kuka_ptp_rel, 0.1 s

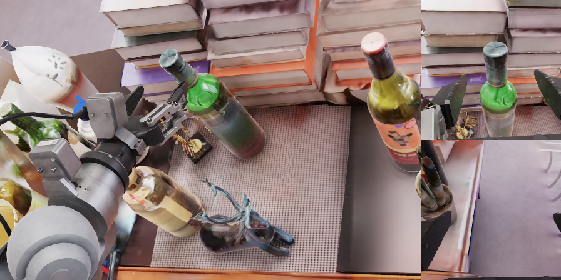R joints -93 72 28 113 13 -27 1, 409 -226 151, 78 9 -62, 14 -99 4, 100. L joints 70 -44 -2 -121 -49 14 -44, 504 242 296, 91 5 -42, 6 -100 0, 69. Camera 155 -212 859, 37 50 -78, 22 -87 -45

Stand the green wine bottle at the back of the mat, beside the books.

L: PTP_REL {A1 -0.71, A2 -0.47, A3 0.15, A4 0.90, A5 0.08, A6 0.10, A7 0.48}
L: GRIP(70.3)
